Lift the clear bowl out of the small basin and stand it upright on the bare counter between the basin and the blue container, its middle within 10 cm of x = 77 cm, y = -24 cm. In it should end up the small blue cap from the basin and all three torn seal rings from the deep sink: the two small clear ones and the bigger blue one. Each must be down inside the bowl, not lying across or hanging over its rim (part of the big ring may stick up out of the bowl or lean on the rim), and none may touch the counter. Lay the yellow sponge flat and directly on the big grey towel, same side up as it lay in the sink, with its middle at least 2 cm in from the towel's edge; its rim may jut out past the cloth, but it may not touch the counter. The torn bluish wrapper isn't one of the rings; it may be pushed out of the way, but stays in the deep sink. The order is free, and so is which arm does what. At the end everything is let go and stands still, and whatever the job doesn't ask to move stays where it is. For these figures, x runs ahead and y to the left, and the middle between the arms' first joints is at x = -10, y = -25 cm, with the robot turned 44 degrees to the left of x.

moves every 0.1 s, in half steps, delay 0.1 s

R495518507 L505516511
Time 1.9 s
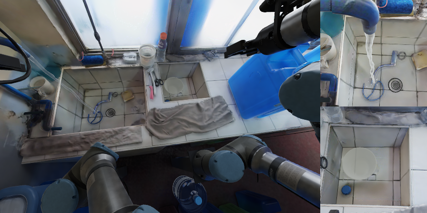C566 R580585340491588547598500519087 L399585308491588547598500519088

R490534517500502502500 L511530520500498498500
R479574531495512505500 L525566538499488494500
R476598539492520511500 L536586549499478490500
R471632547486532516460 L550616559498462484500
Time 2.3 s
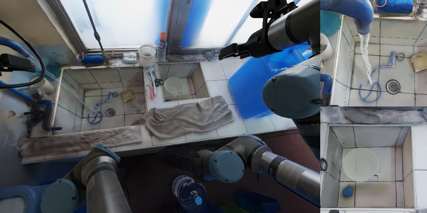C566 R578594343491589546599502515087 L402593313491588546597498523088

R469642550485540520460 L556626560497452479500
R469652552481548522460 L561636559495440475460
R469650550481550522460 L559636557496436473460
R469650548479552521473 L557638556498430471460
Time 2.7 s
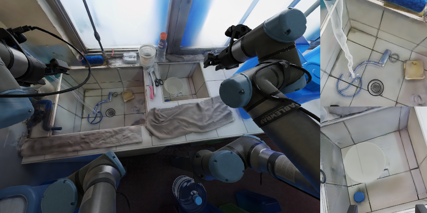C566 R572620353491592539598515488051 L412616324489590541584486552078

R469650548479554521483 L555638558498428471460
R469652550477556519493 L550638559496424473466
R469652550477558519500 L548638561496424473473
R469652548480556515500 L542640564496422473487
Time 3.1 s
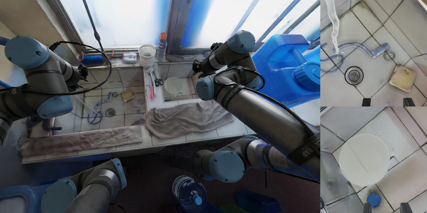C566 R566647362490595529585523453029 L421641335488593534548476584026

R474652545480552513500 L537640568495422475500
R476656541483546510500 L528638573493422477500
R477656537484542510500 L524636578493424479500
R482650530489532507500 L515636579495428481500
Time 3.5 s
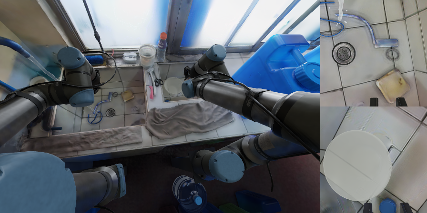C566 R561676370490597520563521426029 L428667347488596524498475597019

R487642522491524505500 L509636580495430481500
R494618513495512503500 L503636581494434485500
R495600507498508502500 L501638581492436485500
R497566504 L498640576491442489500
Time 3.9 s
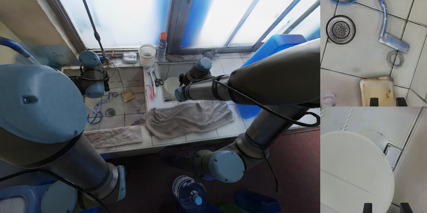C566 R559700373490598517552519417029 L429692362490598515453482587019

R500550502 L492640572491444489500
R500520502 L491644567493452491500
R500510502 L489646563495458491500
L489642549495468495500
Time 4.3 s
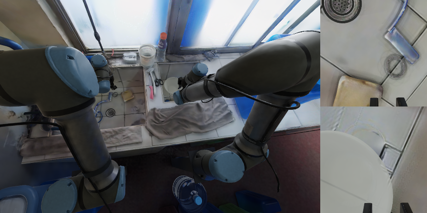C566 R559709373490598516551519416029 L428718374493599507426490567019

L489636539497476495500
L490614525496486497500
L492596517498492498500
L495564509
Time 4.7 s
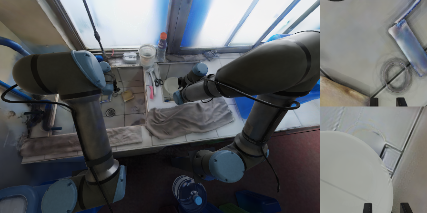C566 R559708374490598516551519416029 L426741381494600504417493556019

L497546504
L500520502
L500510502
hold
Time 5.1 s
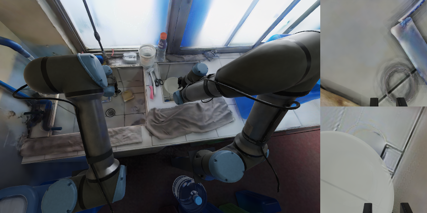C566 R558708374490598516551519416029 L425749381494600503417494555019

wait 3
R500514500
R502530500
R500548502
R499556504
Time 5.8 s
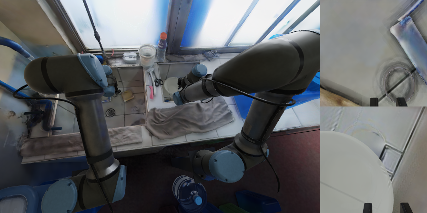C566 R559712374490598517551519416029 L425749382494600503417494555019

R497548504
R498536502
R498522502
R498520502
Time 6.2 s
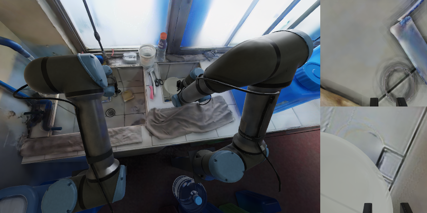C566 R558720374490598517551519416029 L425749382494600503417494555019

R498512502498500500470
R498506500498500500470
R498500500498500500470
R500500498500500500485
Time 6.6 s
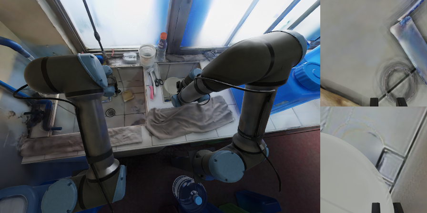C566 R558722375490598516551519416010 L425749382494600503417494555019

R500500498500500500493
R500500498500500500493
R500500498500500500493
hold
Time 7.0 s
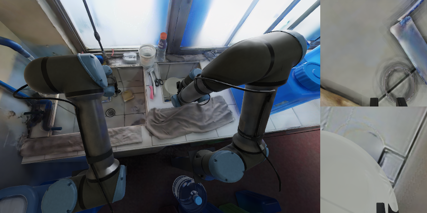C566 R558722375490598516551519416006 L425749382494600503417494555019

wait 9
R510498514
R522494529
R527498536
R524504530
R514508516
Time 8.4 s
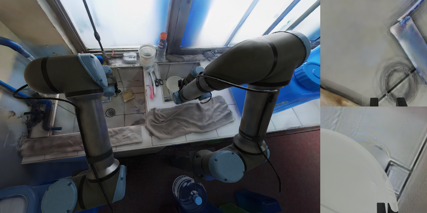C566 R561721379490598516551519416005 L425749382494600503417494555019

R507506507
R502504500
hold
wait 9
R502504498500500500518
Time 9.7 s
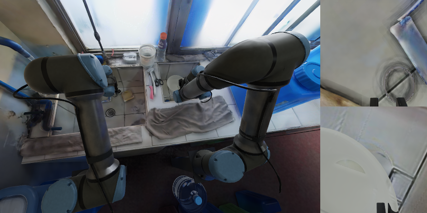C566 R562721381490598516551519416006 L425749382494600503417494555019

R502504498500500500518
R502504498500500500518
R500500502500500500509
R500482498
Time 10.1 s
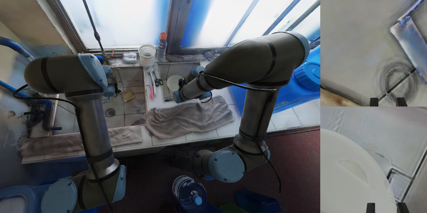C566 R563722380490598516551519416024 L425749382494600503417494555019

R501464496498500500500
R493444479492500503533
R485440466485500504533
R462462442471500508533
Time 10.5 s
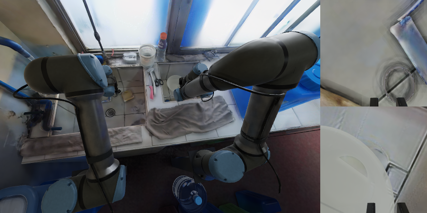C566 R562716378490599513551516415029 L425749382494600503417494555019

R441490429460500509521
R412512433452500512508
R397518445450500511500
R408534463460498509500
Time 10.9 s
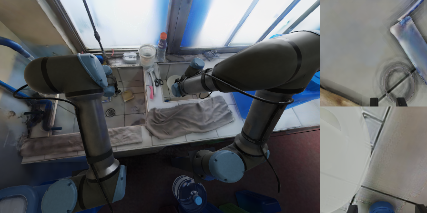C566 R551714367484598488550498414056 L425749382494600503417494555019

R431548470473498506500
R464546483490500503500
R479536489
R493516495
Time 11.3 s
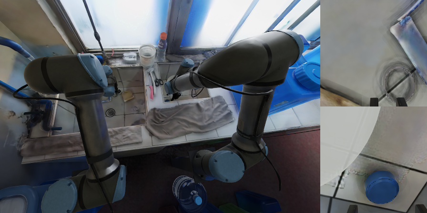C566 R539721362480594472551486415056 L425749382494600503417494555019

R497508495
hold
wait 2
R497516494 L498516498500508500500
R493530489 L494532497500516500500
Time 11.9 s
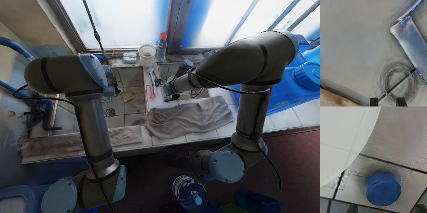C566 R539723361480594473551486415056 L425749382494600503417494555019

R490546483 L494550497500520500500
R488550482 L494556499502516500500
R492544485 L498550502502508500500
R493534491 L498536502
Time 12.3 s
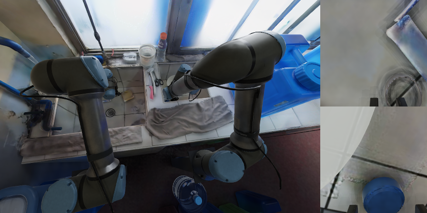C566 R537730358480594473551486415056 L424758381495600504423493563019

R495524493 L500524502
R495522493 L498522502
R497512495 L498514502
R498506498 L500506502
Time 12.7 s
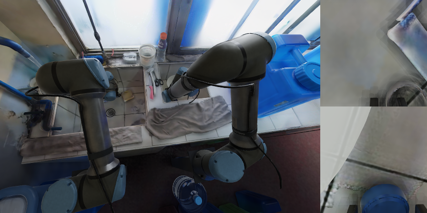C566 R536735357480594473551486415056 L424763381495600505423493564019

hold
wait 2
R501480504
R503462506
R509436525502500500509
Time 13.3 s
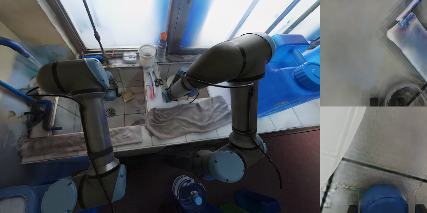C566 R536734357481594472551486415056 L424763381495600505423493564019

R513426538502500502509
R519434539502500500509
R523450525
R517486508498500500500
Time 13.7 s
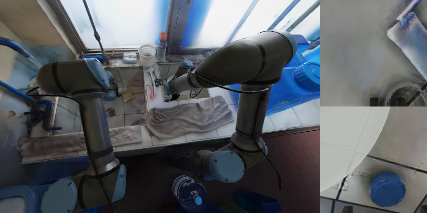C566 R539722363480594473551486415065 L424763382495600505423493564019

R508506501
R501514496
R500506500
hold
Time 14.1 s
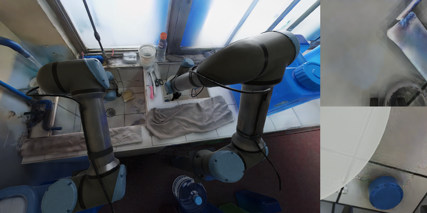C566 R540722363480594472551486415065 L424763382495600505423493564019

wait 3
R493514491500500500491
R486528482500500500491
R481546473500500500491
R483552473
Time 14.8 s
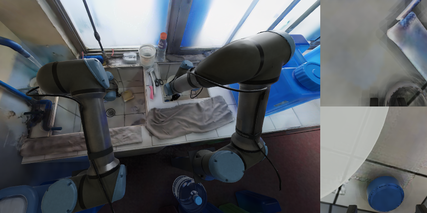C566 R539726361480594472551486415057 L424763382495600505423493564019

R487546480
R492534487
R495524491
R495522491
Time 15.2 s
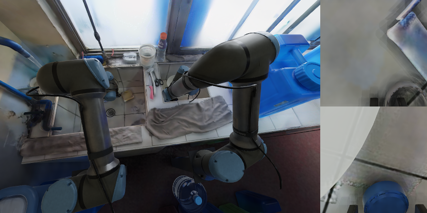C566 R536733358480594472551486415056 L424763382495600505423493564019

R497514494
R499506496
hold
hold
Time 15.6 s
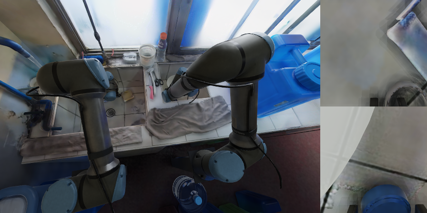C566 R536735357480594472551486415056 L424763382495600505423493564019

R500500500500498500460 L500500500500502500480
R500500500502498500460 L500500498498502500480
R500500500502500498460 L500500498498502500481
R500500500500500498460
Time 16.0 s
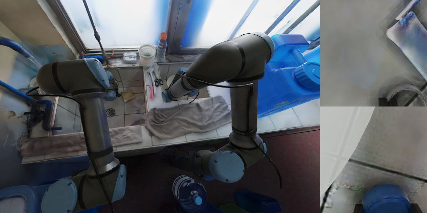C566 R536735357480594472552486415045 L424763382495600504424493564004

R500500500500500500460
R500500500500498500460
hold
hold
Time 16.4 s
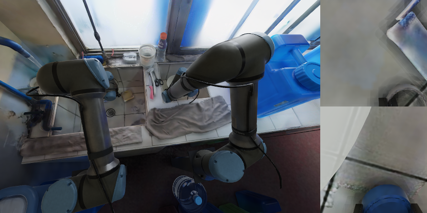C566 R536735357480594473551486415045 L424763381495600504424493564004

hold
hold
R504484503
R505468507
R510436517500504500490
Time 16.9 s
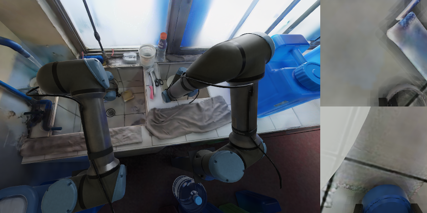C566 R536734357481594472552486416045 L424763381495600504424493564004

R515416526
R525396554506512501490
R530392573508516499490
R541406599512526500490
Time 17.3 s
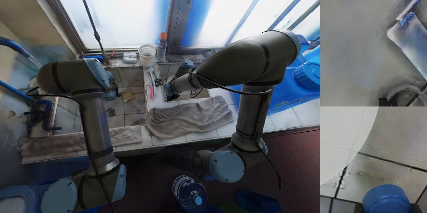C566 R539719363480595475548487413045 L424763381495600504424493564004

R543424611512530500490
R545448611512532502490
R540456604510528503490
R533478585508522503490
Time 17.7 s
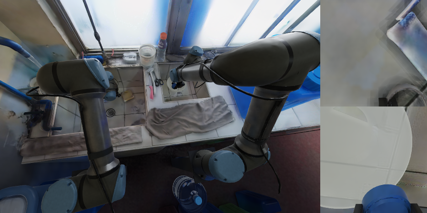C566 R547706383476596485531493405045 L424763381495600504424493564004

R529492571506520503490
R517510541504512501490
R511516526502508500490
R501516506
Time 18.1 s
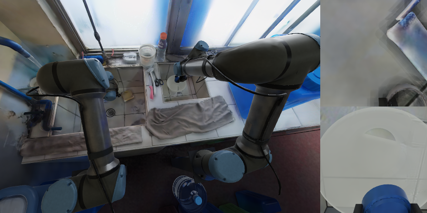C566 R552705394474596491521497402045 L424763381495600504424494564004

R501506504
hold
hold
R500520500
R502540500
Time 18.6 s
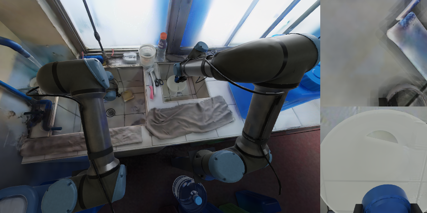C566 R552706395474596492520497402045 L424763381495600504424494565004

R504576499500500502490 L500480500
R505596497 L500462498
R503604496 L504418499
R502596498 L508390497
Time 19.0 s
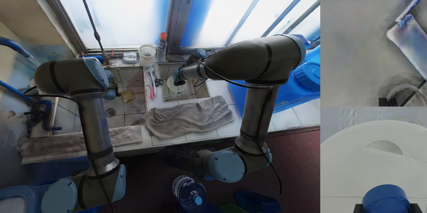C566 R552720394473596492520497402045 L424759381495600503424494565004

R502568500 L519358497
R500548502 L527350494
R500522502 L537342493
R500510502 L544344492502502500496
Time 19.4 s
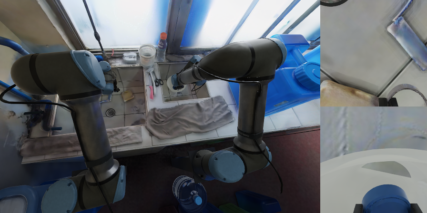C566 R553732394473596491520497402045 L428734380495600504424494565004

R500500500498500502514 L556348490
R500500500498500502509 L564352489502504500496
R500500502500500500509 L576358488500504500496
R500500500500500500507 L584364489
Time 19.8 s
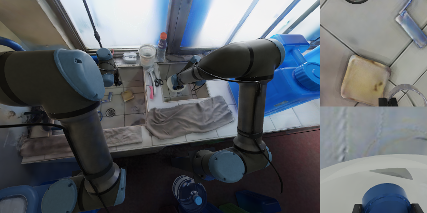C566 R553733394472596491520496402052 L439707378495600504425494566004

R502482500 L598374491500504500496
R504462501 L606378494
R514418502504496501500 L620392496502506500496
R521392497506492499500 L629404500
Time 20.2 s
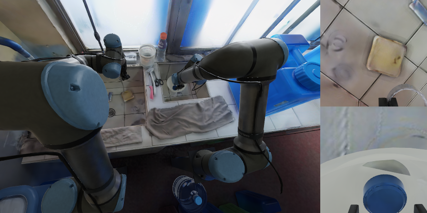C566 R553728394472596490520496402054 L457685376495600504427494568004

R534362485510484497500 L641424503500504500496
R540356475512478498500 L645434506500504500496
R552352461521464497475 L652452509
R557358451525456495475 L654468511500504500496
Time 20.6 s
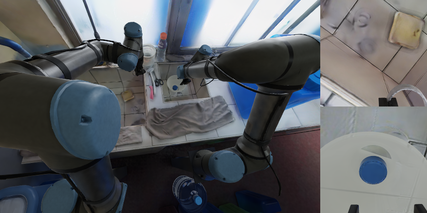C566 R559705391474596494531502405054 L483671376495600504429494570004

R565366438530444490475 L657486516
R570372433530436488490 L657496518500504500496
R574376430532424484500 L657514522500504500496
R578376432531420482500 L654524525500506500496
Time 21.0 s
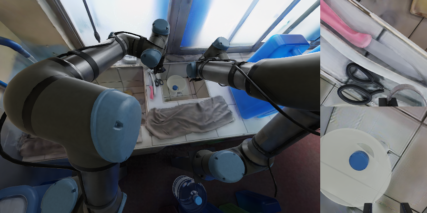C566 R571680380481598503564515424029 L512668379496600504431494572004

R579372440529416478500 L647546530500506500496
R580368448526416475500 L643558534500506500496
R578366458520420474500 L628584536500506500496
R578364462513426476500 L618598538500506500496
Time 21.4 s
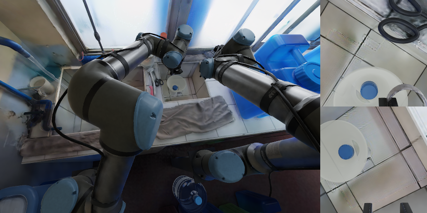C566 R585657369490599513595514471029 L539677384496600504434494574004

R575370470509440479500 L588616534
R573376472506452485500 L569620530500504500496
R562400474503472490500 L538608519
R552416477503484494500 L524594513
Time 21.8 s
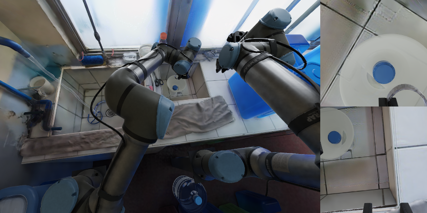C566 R599634363497599516600502507029 L555697390496600504436494576004

R535446483503494496500 L509564505
R526462487 L506546503
R513482494 L502520502
R506490497 L500512502
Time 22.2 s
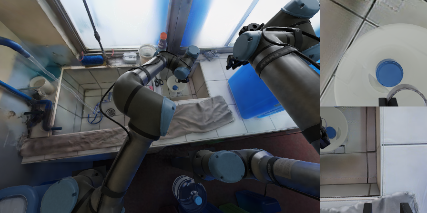C566 R605625360498599517599500512029 L557708391496600504436494577004

hold
hold
hold
L498518502
L495534503
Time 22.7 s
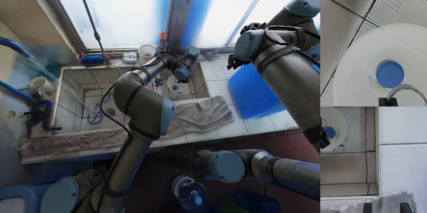C566 R606624360498599517599500512029 L557709391496600504436494577004

L494564503
L494584503
L496590501
L496582501
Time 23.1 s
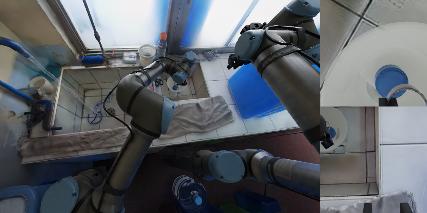C566 R606624360498598517599500512029 L556721392496600504436494577004

L498556502
L498540502
L500518502
L500508500
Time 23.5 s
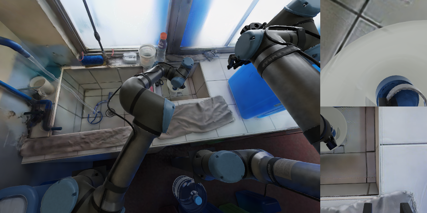C566 R606624360498598517599500512029 L556731392496600504436494577004

hold
hold
hold
L498500500500500502514
L498500500500500502511
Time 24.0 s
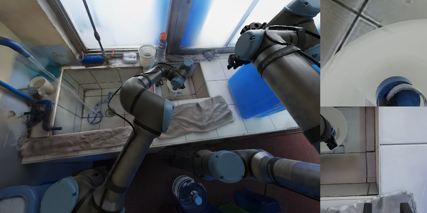C566 R606624360498598517599500512029 L556731392496600504436494577004

L500500500500500502511
hold
L500482500
L500462500
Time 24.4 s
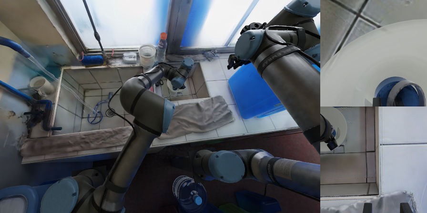C566 R606624360498598517599500512029 L556731392495600504436494577015

L498418498500504500500
L499388496498506500500
L494358487496516499500
L490348483494522501500
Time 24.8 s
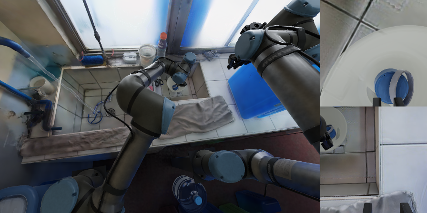C566 R606624360498598517599500512029 L556717391495600503438495579015

L476342472490536501505
L464346465486544502505
L440358449480560497505
L426372439478568495500
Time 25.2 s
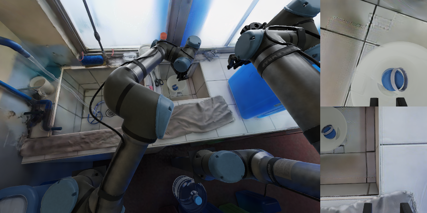C566 R606624360498598517599500512029 L551690385495600497459501591020

L401398428479570491500
L390418422479568489500
L376446416482562485500
L372458418484560484500
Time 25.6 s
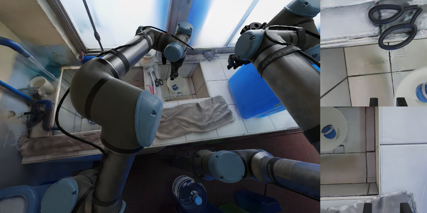C566 R606624360498598517599500512029 L533672372496599485501515599020

L368480417486554482500
L366490419487552480500
L368514419487550478500
L368524419489550478500
